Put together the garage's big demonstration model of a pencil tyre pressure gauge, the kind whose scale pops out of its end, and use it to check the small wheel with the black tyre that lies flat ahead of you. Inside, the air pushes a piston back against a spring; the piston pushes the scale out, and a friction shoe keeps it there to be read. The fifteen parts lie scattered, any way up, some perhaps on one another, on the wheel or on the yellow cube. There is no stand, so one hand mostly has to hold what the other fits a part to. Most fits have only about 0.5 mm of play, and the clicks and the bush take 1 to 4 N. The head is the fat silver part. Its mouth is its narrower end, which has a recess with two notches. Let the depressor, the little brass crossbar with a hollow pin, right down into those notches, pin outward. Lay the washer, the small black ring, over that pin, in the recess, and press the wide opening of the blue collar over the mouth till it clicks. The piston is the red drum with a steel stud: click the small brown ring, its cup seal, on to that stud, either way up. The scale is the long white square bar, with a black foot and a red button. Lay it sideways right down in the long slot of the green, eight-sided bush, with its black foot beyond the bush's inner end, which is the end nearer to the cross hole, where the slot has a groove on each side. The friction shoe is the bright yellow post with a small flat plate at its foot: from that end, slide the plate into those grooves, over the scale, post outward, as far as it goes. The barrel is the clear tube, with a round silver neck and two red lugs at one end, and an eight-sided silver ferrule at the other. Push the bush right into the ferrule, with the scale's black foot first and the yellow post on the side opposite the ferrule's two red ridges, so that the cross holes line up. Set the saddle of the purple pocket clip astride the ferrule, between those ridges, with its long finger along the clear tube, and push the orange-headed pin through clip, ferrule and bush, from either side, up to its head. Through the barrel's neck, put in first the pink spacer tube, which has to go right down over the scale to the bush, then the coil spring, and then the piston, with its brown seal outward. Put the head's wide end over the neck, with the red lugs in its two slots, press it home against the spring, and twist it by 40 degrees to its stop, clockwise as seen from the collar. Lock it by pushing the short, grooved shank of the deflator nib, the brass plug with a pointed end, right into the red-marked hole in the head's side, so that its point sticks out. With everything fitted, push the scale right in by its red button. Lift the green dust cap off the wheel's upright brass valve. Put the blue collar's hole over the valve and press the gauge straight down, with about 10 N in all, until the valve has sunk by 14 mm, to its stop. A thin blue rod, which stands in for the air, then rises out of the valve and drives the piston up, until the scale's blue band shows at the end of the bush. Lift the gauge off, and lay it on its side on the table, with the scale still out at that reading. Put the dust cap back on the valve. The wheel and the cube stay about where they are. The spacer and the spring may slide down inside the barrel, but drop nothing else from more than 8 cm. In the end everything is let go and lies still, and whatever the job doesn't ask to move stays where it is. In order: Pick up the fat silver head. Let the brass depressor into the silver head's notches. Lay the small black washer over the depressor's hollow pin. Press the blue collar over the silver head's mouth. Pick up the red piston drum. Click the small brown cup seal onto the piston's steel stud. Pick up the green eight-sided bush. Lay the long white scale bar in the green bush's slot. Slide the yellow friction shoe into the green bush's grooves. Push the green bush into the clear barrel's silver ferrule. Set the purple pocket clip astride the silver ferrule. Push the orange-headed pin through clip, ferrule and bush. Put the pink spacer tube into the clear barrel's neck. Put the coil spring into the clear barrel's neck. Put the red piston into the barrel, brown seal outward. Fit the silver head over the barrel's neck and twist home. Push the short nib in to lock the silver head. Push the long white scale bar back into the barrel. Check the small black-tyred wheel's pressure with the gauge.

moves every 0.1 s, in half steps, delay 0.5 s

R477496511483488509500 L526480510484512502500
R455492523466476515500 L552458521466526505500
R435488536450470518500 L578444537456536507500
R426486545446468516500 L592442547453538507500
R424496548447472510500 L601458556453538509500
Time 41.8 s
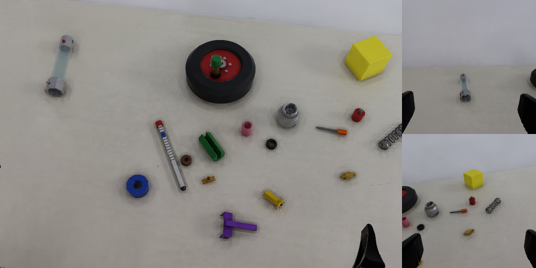C561 R571635286518528594597509479100 L419624310512514598599506487100

R439498539462482502500 L572478538469524507500
R434502546461484494500 L574486537471524508500
R419508555460484488500 L587496542467526511500
R400516561457482482500 L605500553464530514500
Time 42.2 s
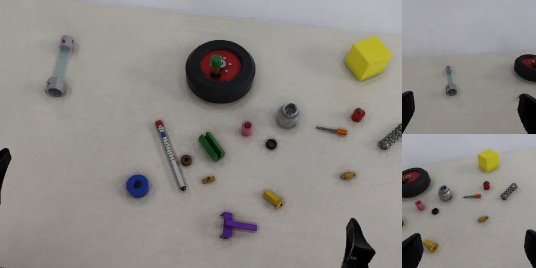C561 R562633290501550586599513491100 L429616315526534590595506470100

R389528555464484477500 L617512549466532513500
R388536549470486474500 L620524545466530515500
R428526531483492480500 L583520526477520509500
R466514517492496487500 L544512512486510504500
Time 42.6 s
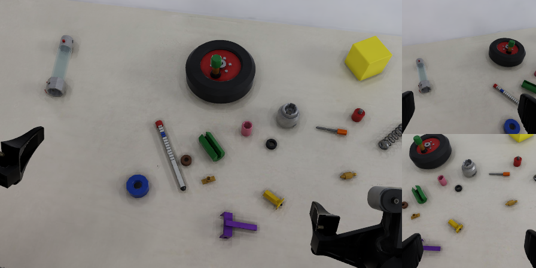C561 R550634298490570570599514500100 L442613322537552577589503455100

R493502507499500494500 L514504502494504501500
R501500504 L510498500
R503500504 L508498501
R501500504 L509500503
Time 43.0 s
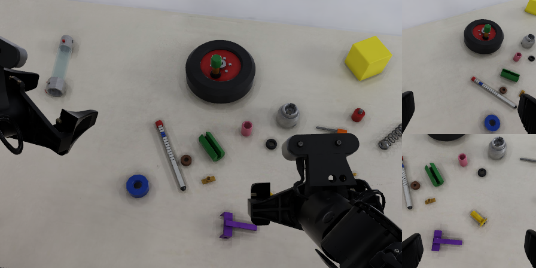C561 R532640305493584554600503508100 L460617329542569559581501441100

L506500501
L504500499
hold
hold
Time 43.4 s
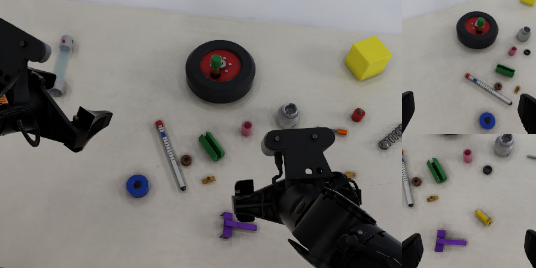C561 R531640306495584554600502508100 L461617329543570557580500440100

hold
hold
hold
R500528540503494510492
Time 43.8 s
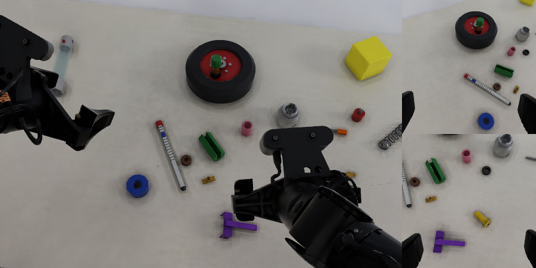C561 R531640306496584554600500508100 L461617330543570557580499440100

R498556579507490517492
R500572609516488524487
R504578619524488527491
R518572621534492523489
R532566621541496518493
R552560616548502507488
R567556611552508496491
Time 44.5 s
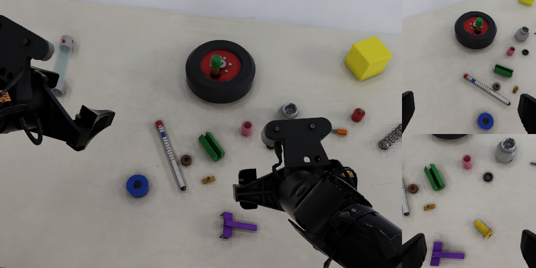C561 R532647316489583555599506511088 L461617330543570557580499440100

R574564600553516486491
R572572590551522478494
R553544559538520482500
R536508535525514488500
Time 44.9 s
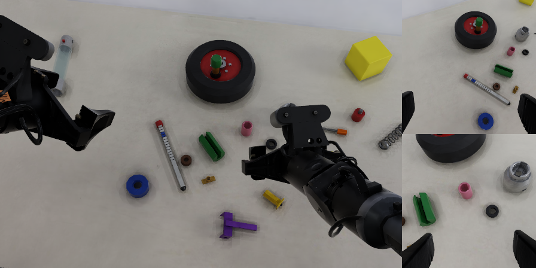C561 R535659332479573565598513516075 L461617330543570556580499440100

R517482520516506496500
R508480513512504498500
R507484507508502499500
R507486507508502499500
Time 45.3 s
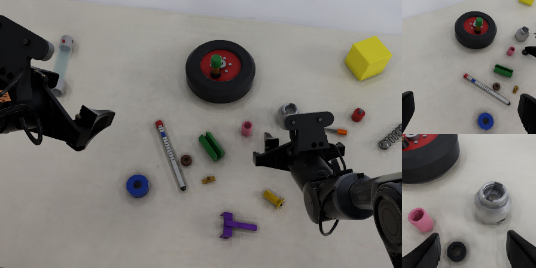C561 R545676348490556582599502511064 L461617330543570556580499440100

R507490505
R504492501
R504496499
hold
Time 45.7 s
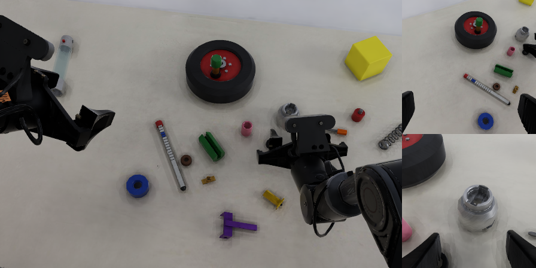C561 R546675350492552585600500510064 L461617330543570556580499440100

hold
hold
R502510516
R502516530
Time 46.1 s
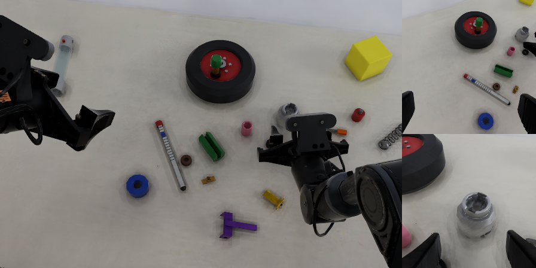C561 R547673351492550586600499509064 L461617330543570556580499440100

R502520538
R503520536498502498500
R502520528
R504520524
R504516514
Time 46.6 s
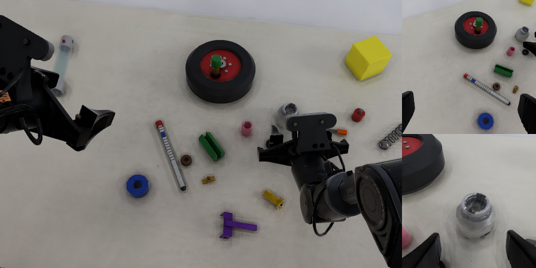C561 R547674352493550586600499509064 L461617330543570556580499440100

R504514512
R502516512
R502516516
R503518518
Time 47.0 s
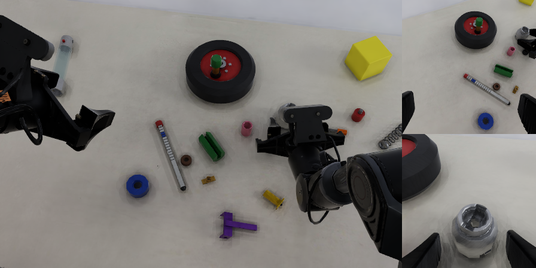C561 R546676357493549587600499509064 L461617330543570556580499440100

R502514512
R503512508496500501486
R503510504496500501486
R502508502496500501460
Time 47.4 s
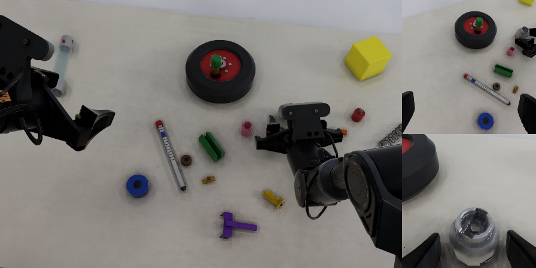C561 R546678359493549587600499508064 L461617330543570556580499440100

R502508502496500501460
R502508502496500501460
R502508502496500501460
R502506500496500501460
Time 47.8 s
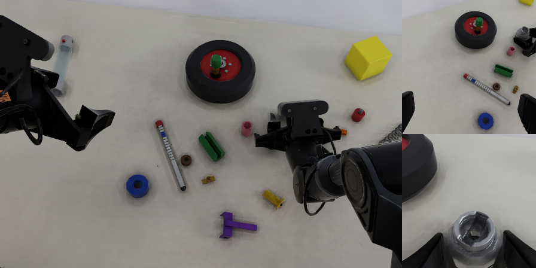C561 R547678361494549587600499508050 L461617330543570556580499440100

R500506498
R499506496
R499506496
R499506496
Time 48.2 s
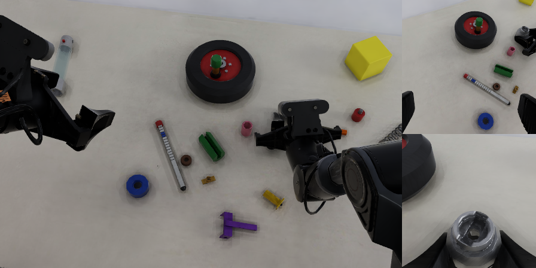C561 R547678361494550587600499508044 L461617330543570556580499440100

R499506496
R499506496
R499506496
R500504498
R500504498
R500504498
R500504498
R500504498
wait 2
R500488498 L525518502498510502489
R502474498 L549536505495520505489
R501464496 L568550508493526507494
R502468498 L550532509499518504500
R500462502506500499490 L550530509500518502485
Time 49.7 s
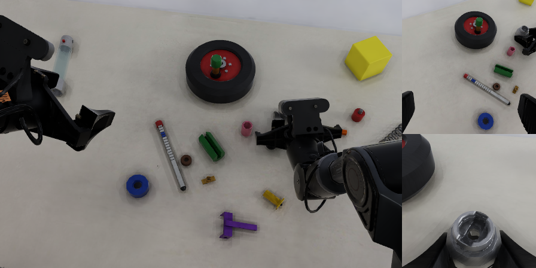C561 R547678362494550587600499508044 L461617330543570556580499440100

R501454506510500499490 L554536508500520502485
R501448508510500499490 L566548508499524504492
R502450512512500500490 L567556504497524507482
R500452516516500500490 L565558502497522507483
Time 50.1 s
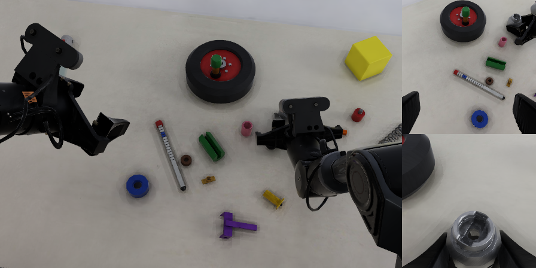C561 R547678360493554584600499508044 L469625329546575547572499431090

R503454518516500500490 L563558501499522504492
R501454518516500500490 L559560499499522504488
R501454518516500500490 L556562498499520504488
R501454518518500499490 L556564496499520506494
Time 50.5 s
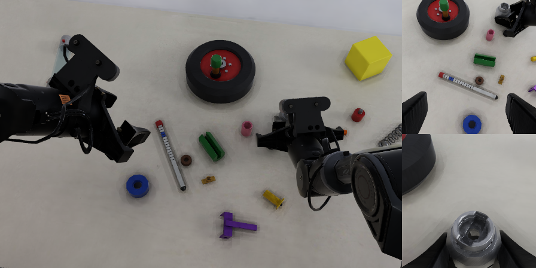C561 R547678359493557582600499509044 L478633329549578539563499423067

R500460516516500500490 L551566492501520506483
R502472512512500500490 L549568491501518506483
R501484506506502501490 L543564492501516506491
R500494502 L532544495501512504500
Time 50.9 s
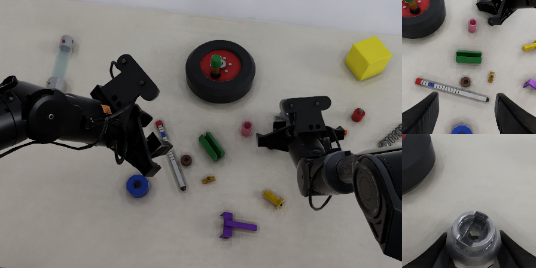C561 R547677359493557582600499508044 L487643328550581531554499416051

L524536496503510504500
L520532497502508502500
L518532497502506502500
L514528498502506502500
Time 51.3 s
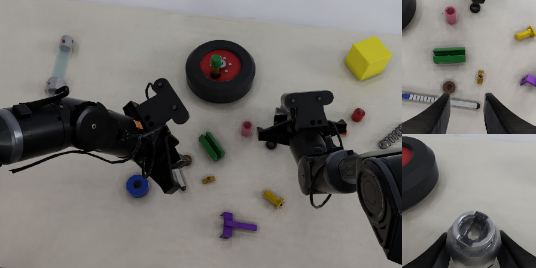C561 R547673361493552585600499509044 L495655325549584523544499410032

L512522500502504502500
L510516500502504502500
L510514500
L510512500502504502500
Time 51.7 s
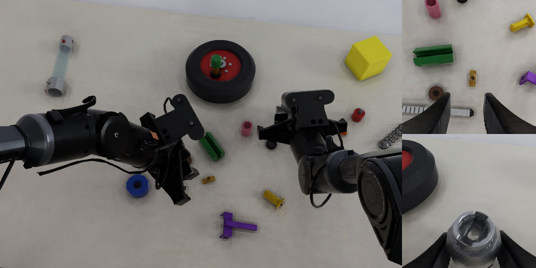C561 R547672361494551586600499508044 L499663323548586518537499407031

L508514501
L508512501
L507508503
L503502504
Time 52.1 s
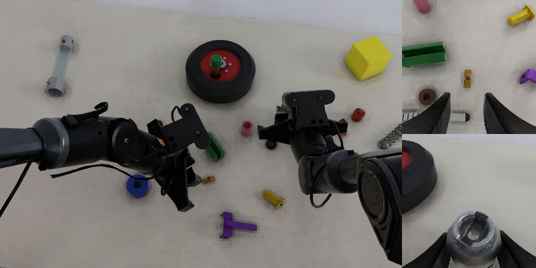C561 R547672361494551586600499508044 L500667322547587517535499406031

L503500506
L501498506
L501498506
L501498506
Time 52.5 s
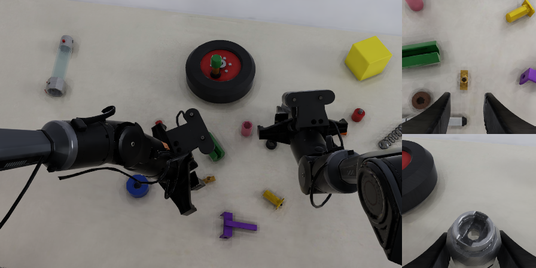C561 R547672361494551586600499508044 L501669321546587516533500406031

L501498504
hold
hold
hold
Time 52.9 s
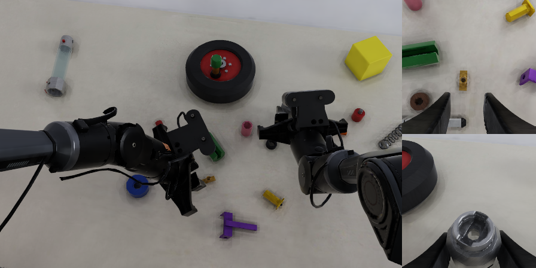C561 R547672361494551586600499508044 L501670322546587516533500406031

hold
L509516503
L515530506
L518538510
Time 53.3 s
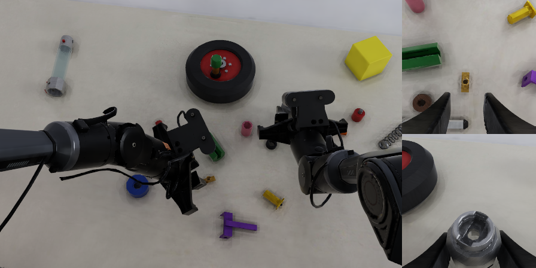C561 R547672361494551586600499508044 L501669322547587517533501406031

L517534508
L515526508
L513520506
L511512504
L509510503
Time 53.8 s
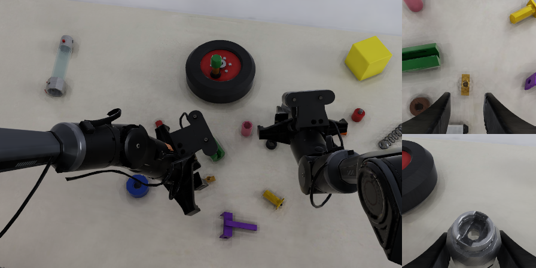C561 R547672361494551586600499508044 L503673323546587517534500406031

L509510503
L511514504
L511516504
L509510503500500500485
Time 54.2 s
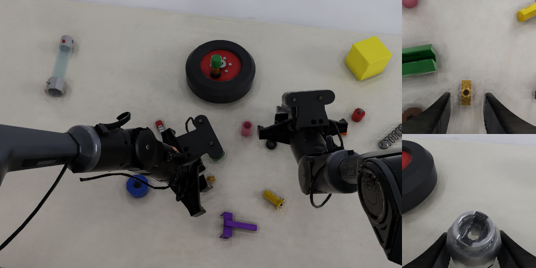C561 R547672361494551586600499508044 L505677324546587517534500406031

L504504501500500500485
L502500500500500500476
L502500500500500500483
L502500500500500500491
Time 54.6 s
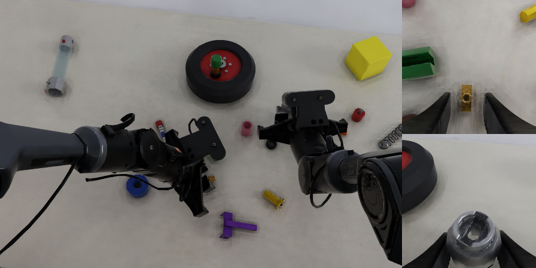C561 R547672361494551586600499508044 L506679324546587517534500406031

L502500500500500500491
L502500500500500500491
hold
hold
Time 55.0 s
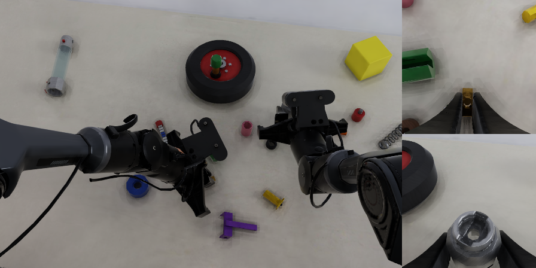C561 R547672361494551586600499508044 L506680325546587517534501406009

hold
hold
hold
hold
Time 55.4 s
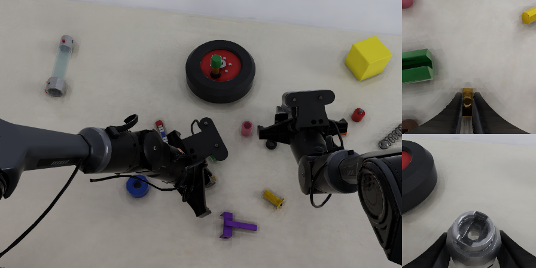C561 R547672361494551586600499508044 L507680324547587517534500406009

R489452494514492496490
R478404485525482492490
R466368477537476488490
R457354472543472488490
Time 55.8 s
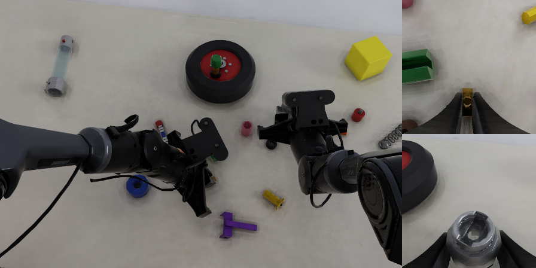C561 R547672361494551586600499508044 L507680324546587517534500406009

R453360458543472488490
R452366451541472488490
R450372439541472488490
R447376431541472488490
R446384421541470490490
